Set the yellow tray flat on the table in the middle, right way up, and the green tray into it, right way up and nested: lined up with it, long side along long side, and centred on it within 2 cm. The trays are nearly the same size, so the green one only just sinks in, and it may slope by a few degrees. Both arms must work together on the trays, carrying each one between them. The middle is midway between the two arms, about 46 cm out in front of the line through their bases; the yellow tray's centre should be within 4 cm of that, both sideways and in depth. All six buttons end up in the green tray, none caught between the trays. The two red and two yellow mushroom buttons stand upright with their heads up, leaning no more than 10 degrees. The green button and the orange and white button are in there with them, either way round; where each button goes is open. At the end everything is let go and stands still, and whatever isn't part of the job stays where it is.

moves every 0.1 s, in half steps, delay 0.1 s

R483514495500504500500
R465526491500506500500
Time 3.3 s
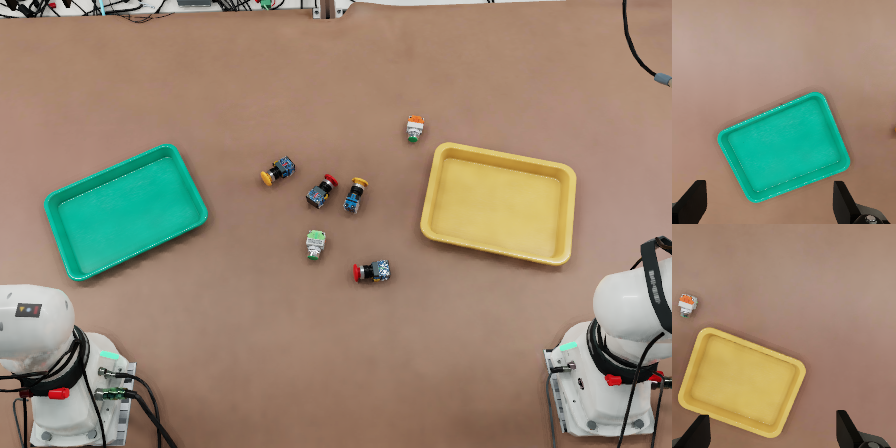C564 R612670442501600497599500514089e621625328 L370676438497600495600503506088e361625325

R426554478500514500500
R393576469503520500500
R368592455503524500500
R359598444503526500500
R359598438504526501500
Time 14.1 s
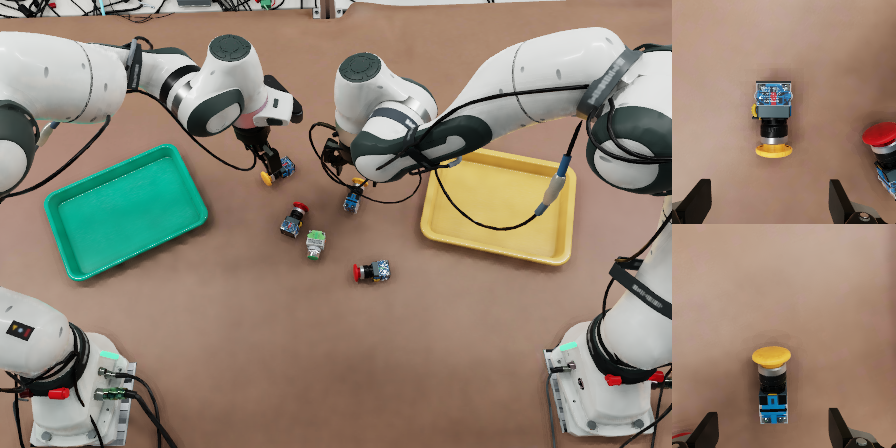C564 R505769406500600500593500462080e592640351 L451769419500600500560500420083e381637349

R496504501
R496504501
R496504501
R496504501
R496504501
R494544509
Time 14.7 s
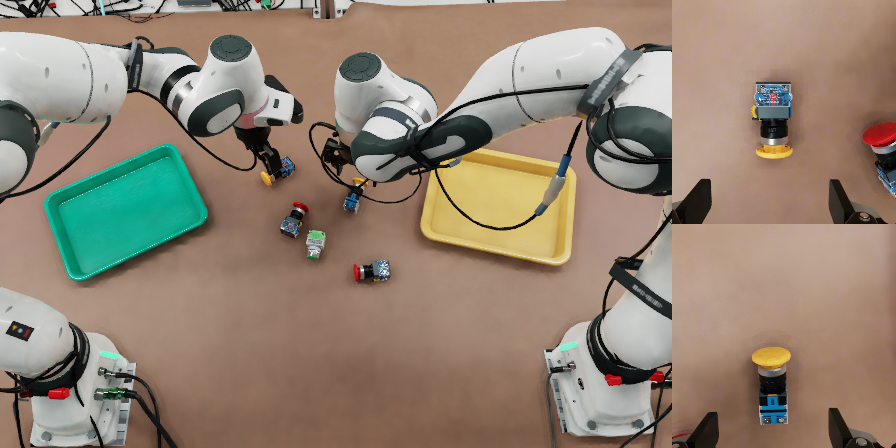C564 R505769406500600500593500462080e592641352 L451769419500600500560500420083e381637349

R492584517
R492610520
R493622521
R490600519
R489572517
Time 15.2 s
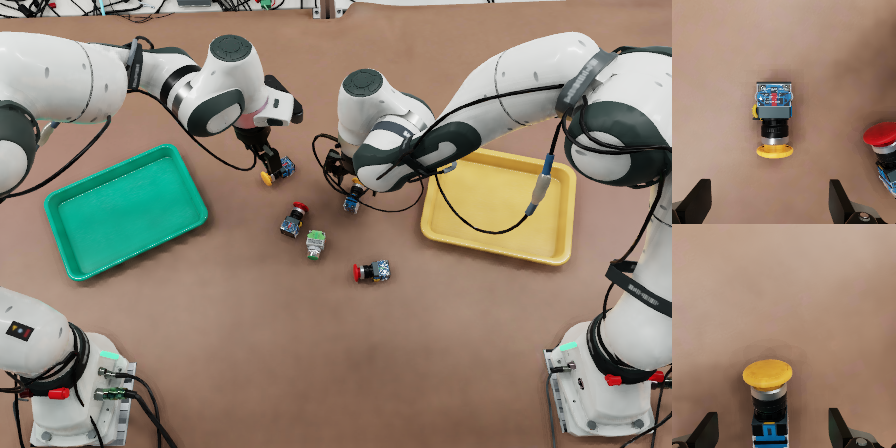C564 R506785406499600498593500462080e588647357 L451769419500600500560500420083e381637349

R486538517
R487514516
R490500516506500497500
R493496513506500497500
R496496513
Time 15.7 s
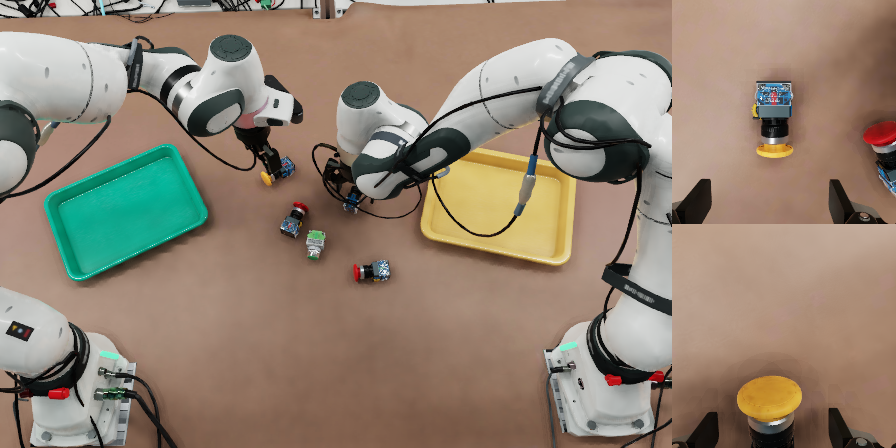C564 R504791407499600497593500463080e586651360 L451769419500600500560500420083e381637349

R497498511
R497498511
R497498511
R497500509504500499460
R499504504501502499460
R499504501501502499460
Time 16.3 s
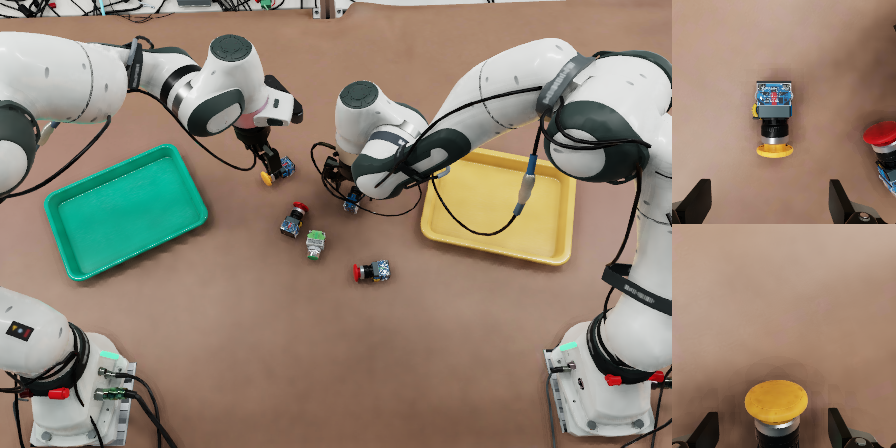C564 R504790408499600499593500464054e585651360 L451769419500600500560500420083e381637349

R500504500501502499460
R500504500500502500460
R500502500500502500461
R500482500500500500470
R500462500500500500470
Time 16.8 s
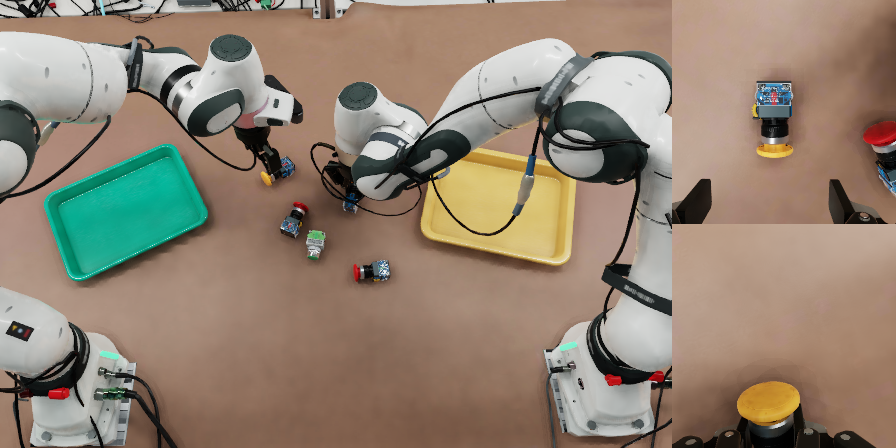C564 R504791408500600500593500463031e586651360 L451769419500600500560500420083e381637350

R517424500500500500470 L510538510
R535390498 L520578520
R576370493 L526606525
R616360487 L532624528
R650366481 L529608522
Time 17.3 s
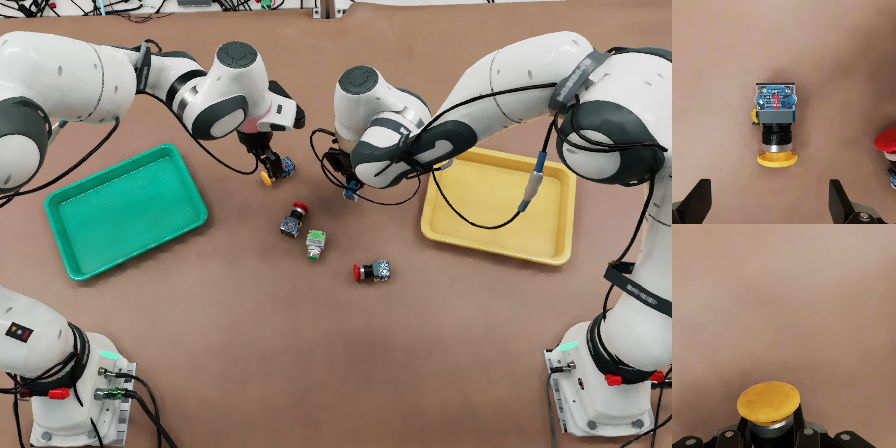C564 R507777412500600501592501462030e591645355 L452779420498600500559501419083e383641354

R669374475 L524584518
R671384471 L519550515
R662390468 L516524513
R634410466 L511506511
R606430466 L511500508
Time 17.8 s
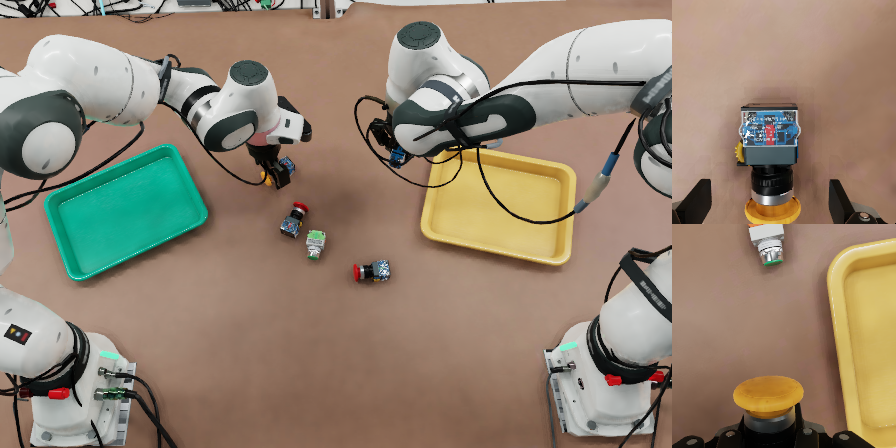C564 R535755413500600501592500461029e605631339 L454790421498600498559499419083e387648362

R569458467 L509500506
R542480468 L507502504
R526494473 L507502504
R519498477496496501490 L506504503
R517496480496496501490 L503506500501498499460
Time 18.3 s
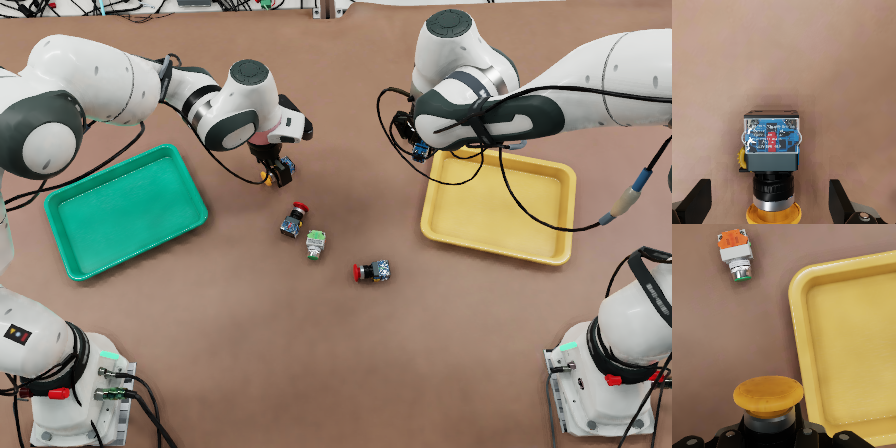C564 R540752411501600501592500462029e609627332 L455789422499600500560500420083e388648362

R515494484 L500508497500500500460
R513490490 L497508497499500499460
R508492491 L497506497499500499460
R504494496 L499502499500500500460
L499500499500500500460
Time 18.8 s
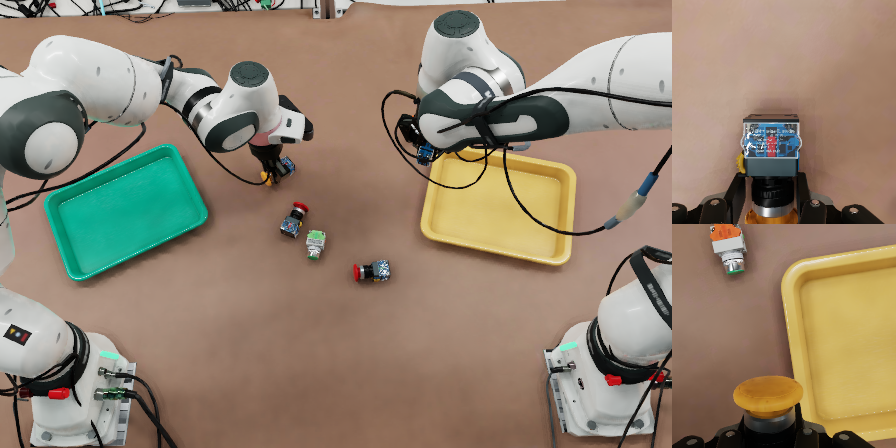C564 R542751409500600500593500463029e609626330 L455790422500600500560500420030e388648362

L499476499500500500469
R497502503 L499450499500500500469
R497504503 L475428529500514500469
R497504503 L453408557499528501490
R497504503 L418416596496548501490
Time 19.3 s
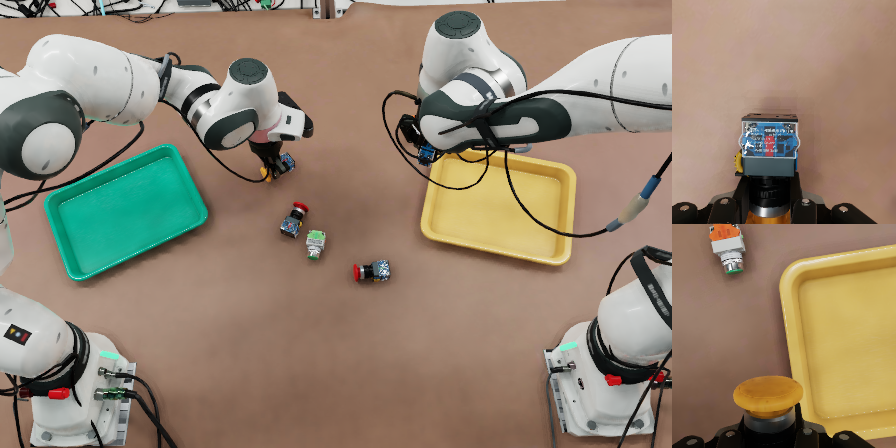C564 R542750409500600500593500463029e610626329 L452784428499600502554502416030e384647362

R497504503 L396432625494558500490
R497504503 L387454639493566499490
R497504503 L389470643493568499490
R497504503 L410494630491566497490
R497504503 L428514620491560497490
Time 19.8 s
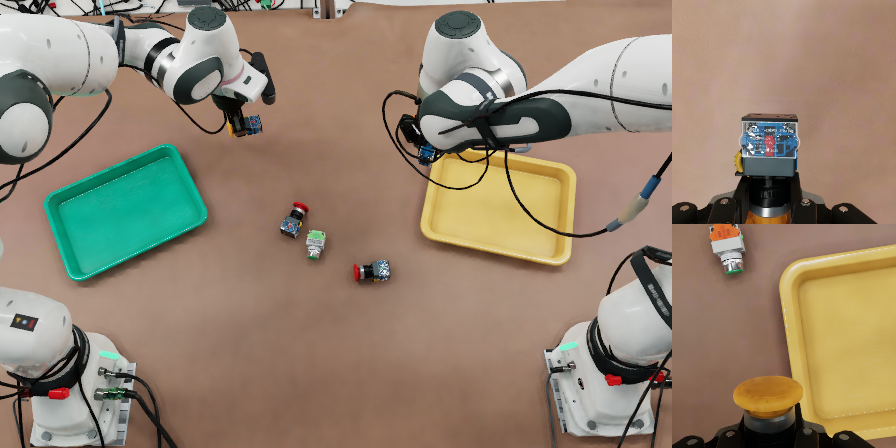C564 R542750409500600500593500463029e610626329 L431776452498600503520503402030e376648366

R497502503 L463540578491542497490
R497502503 L491556544493526499490
R496500504 L510556515493514499490
R496500504 L517548505494510497490
R496498504 L516524507497506497490
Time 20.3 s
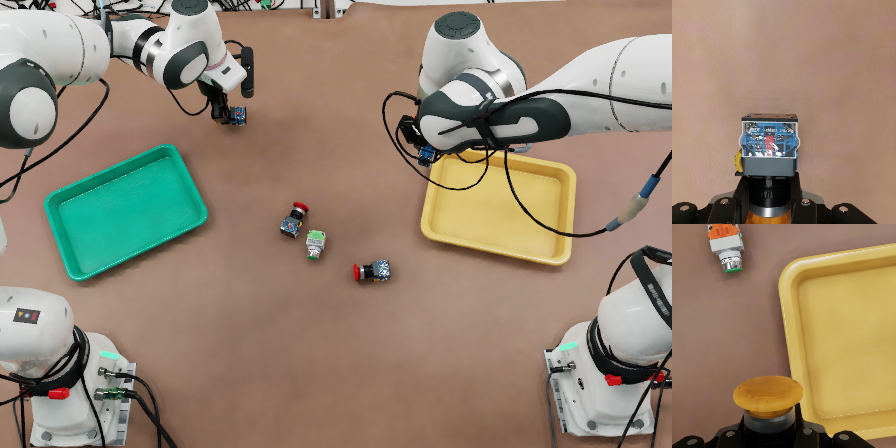C564 R542751409500600499593499463029e609626329 L425786460499600500505500400030e373655373

R496498504 L511506511499506499490
R496498504 L509494511
R497498503 L509490511
L507490510
L506492508
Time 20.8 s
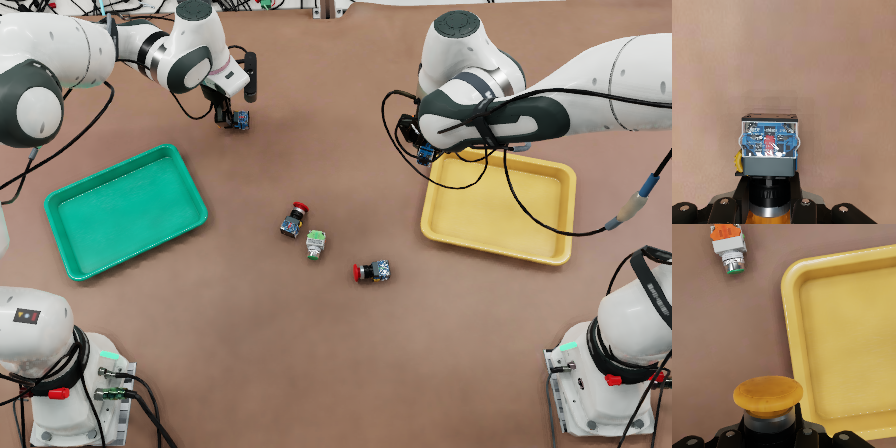C564 R541751410500600500593500463029e609626329 L426787461499600500504500400030e373657375

L504494504
L501496501
hold
hold
hold
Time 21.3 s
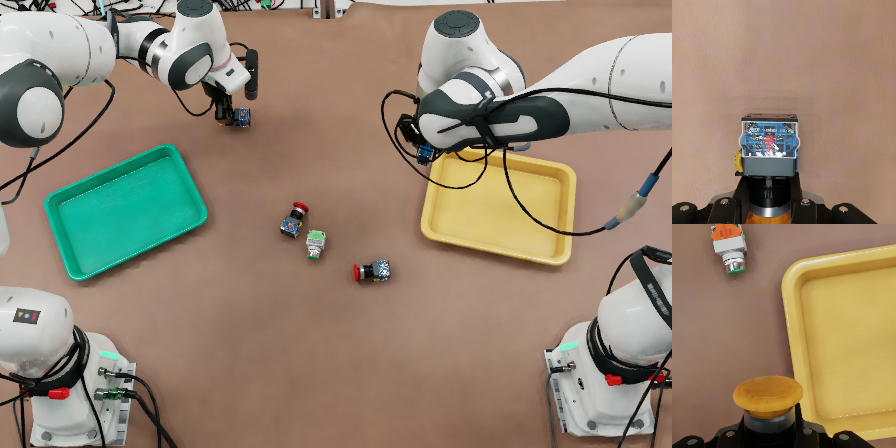C564 R541751410500600500593500463029e609626330 L426786462499600500502500400030e373658375

hold
hold
hold
hold
R513510518500506500490 L501508499
R525518538500514500490 L503518497500500497490
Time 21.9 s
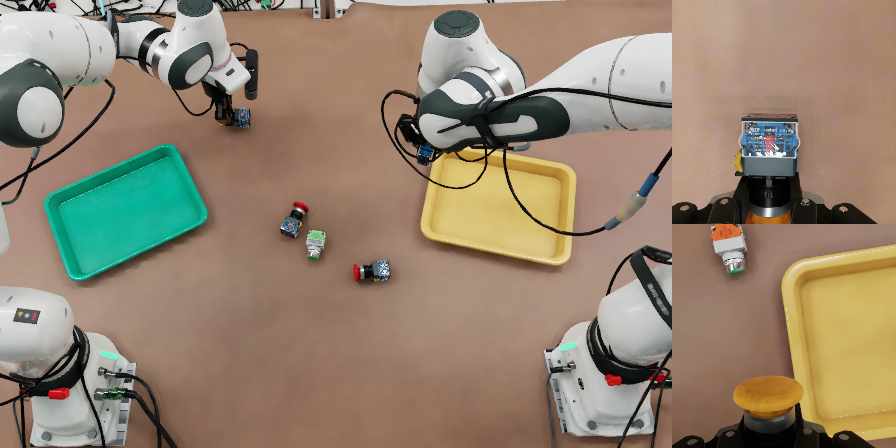C564 R542751410500600499593500462029e609627332 L426787461499600499502499400030e373658376

R548536580500526500490 L503518497
R564552615501538501490 L504514499
R576566646501546501490 L504510501503500497532
R581576660501550499490 L504506504503500497532
R580578664501550499490 L504502504503500497532
